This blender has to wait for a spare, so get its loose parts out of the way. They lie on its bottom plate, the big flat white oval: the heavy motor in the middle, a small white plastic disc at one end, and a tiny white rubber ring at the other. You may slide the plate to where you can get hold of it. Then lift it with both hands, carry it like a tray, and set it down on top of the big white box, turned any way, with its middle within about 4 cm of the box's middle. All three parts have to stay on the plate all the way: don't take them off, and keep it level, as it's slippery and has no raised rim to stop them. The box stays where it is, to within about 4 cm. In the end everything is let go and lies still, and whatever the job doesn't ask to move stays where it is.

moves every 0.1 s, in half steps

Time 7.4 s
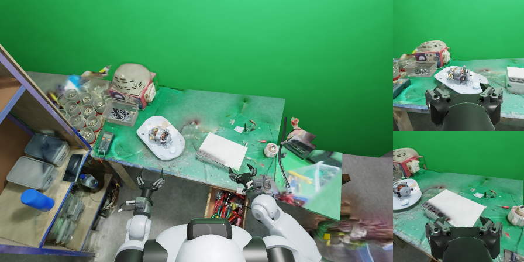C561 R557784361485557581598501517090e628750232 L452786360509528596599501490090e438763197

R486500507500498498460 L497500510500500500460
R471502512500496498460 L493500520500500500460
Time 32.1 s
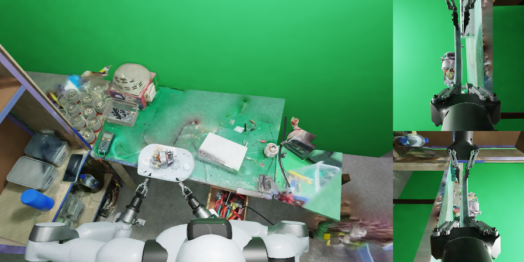C561 R481800350442499581499400498014e608769273 L449800356539501592500600499019e375724269

R569434513504508502490e551474454 L570428527508506497490
R575458515504508502490e546478445 L578452527506506498490
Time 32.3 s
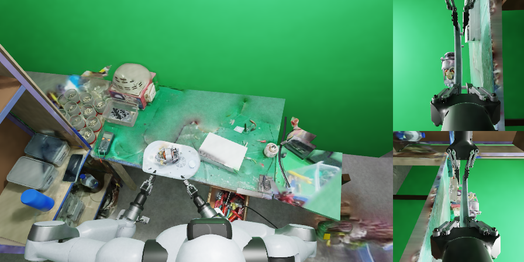C561 R488795351443499582499400497014e613766269 L456795358541500591500600500019e375723270

R571474513502508502490 L572468527506506498490e511524509
R559484512502506500490 L562476524504504498490e511526507
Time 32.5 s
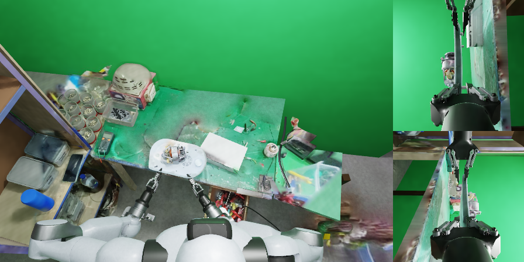C561 R495793353446498584499400497014e617764265 L463794360544499590500600501019e376726271

R557486512502506502490e525484456 L558478522504504498490
R563490512502508502490e522486444 L566482524504506498490
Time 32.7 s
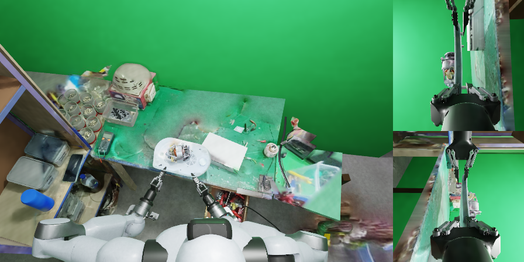C561 R500793353447499585499400498014e620762261 L469794362545500589500600500019e378728273

R561490512504508500490 L562482524506506498490
R561490512504506500490 L562482524506506498490
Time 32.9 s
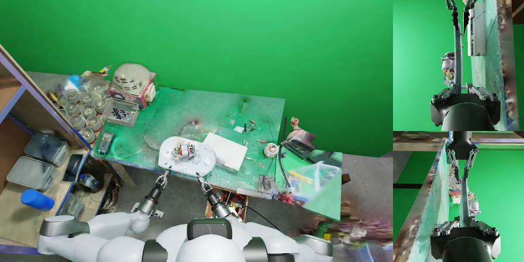C561 R507793354449498586499400497014e622760257 L475794363547499588501600500019e380731276

R565494514502506502490e521480460 L568486525504506500490
R559494512502506500490e515486457 L562484524504504500490e521534511
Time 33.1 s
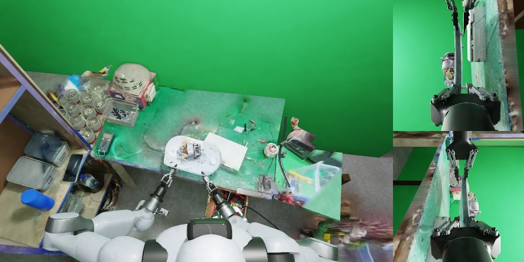C561 R513793356451498587499400497014e624758254 L482794365549500587500600500019e382734278

R559494512502508500490 L562484524506504498490e523538508
R563494512502506502490 L566488524506504498490
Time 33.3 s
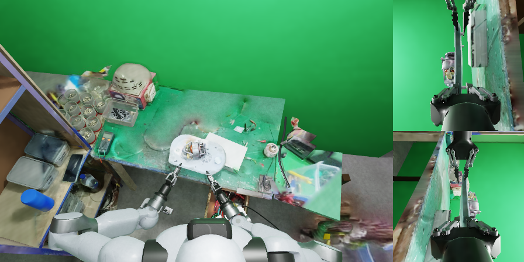C561 R519794357453498588499400498014e626756251 L489794367551499586501600500019e384738279

R557496510502506502490 L560488522504506498490
R555496512502506500490e512484471 L560488524504506498490
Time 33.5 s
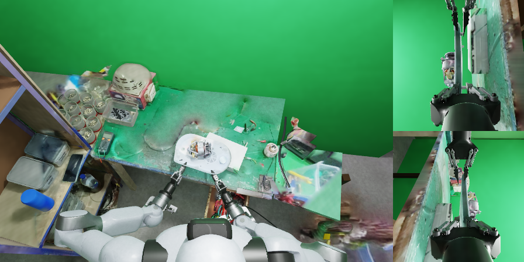C561 R525794358455498589499400498014e628753249 L494795368552499585501600500019e387741282

R563498514502506500490e512482469 L566490526504506500490
R559498512502506500490 L562488522504504500490e529536510
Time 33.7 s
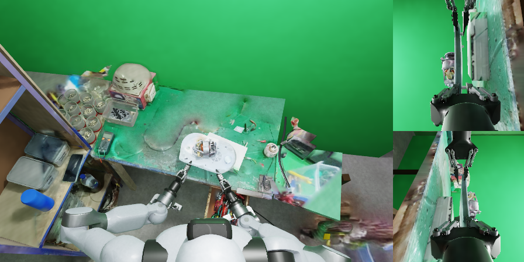C561 R532795359457499590499400498014e629751246 L501795370554500584501600500019e390744284

R551498511502506500490 L555488520504504500490e526536502
R545500509 L549490519504504498490
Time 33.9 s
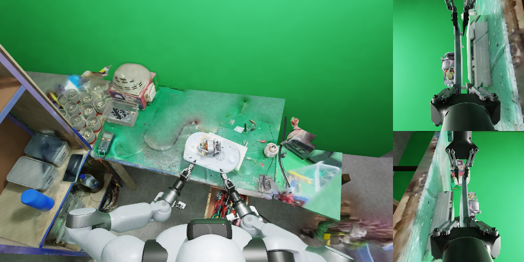C561 R537795360459499591499400498014e631749245 L506796371556500583500600500019e393747284

R541498507502504500490 L543490517
R528496506e501496484 L531488514
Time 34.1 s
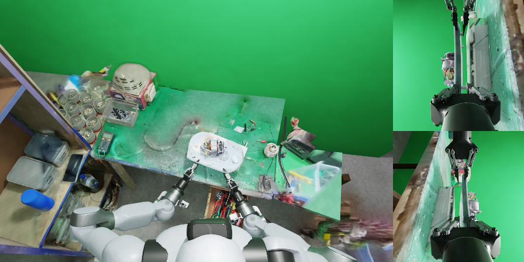C561 R540796360460499591499400498014e632748245 L510797372556500583501600500019e395749286

R522496507e499500484 L527486514504502498490
R520496507 L525486514
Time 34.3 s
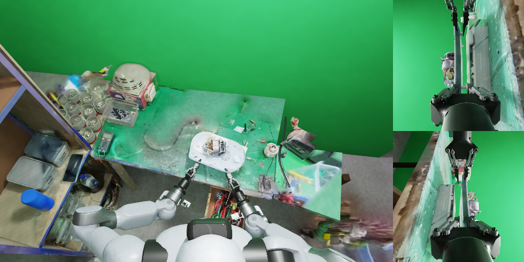C561 R543797361460499592499400498014e632748243 L512797373557500582501600500019e397750287

R518494505502502502490 L521484513e511516491
R514494505 L519484511504502500490e509518487
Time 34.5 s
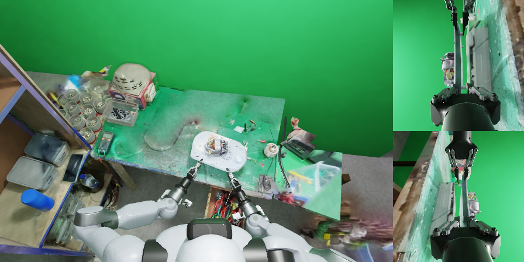C561 R544797361461499592499400498014e632747243 L514797373558500582500600500019e398752286

R512496503 L515486511
R510494503502502500490 L513484509
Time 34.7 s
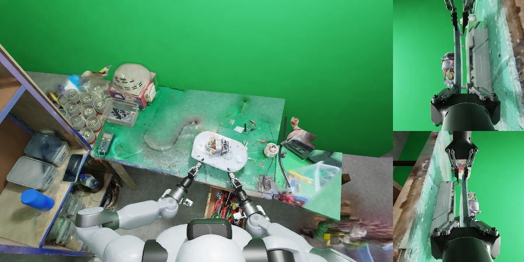C561 R546797361461499592499400498014e632747243 L516798374558500581500600500019e398753286

R510494503 L513486509
R510496503 L515486509502502498490
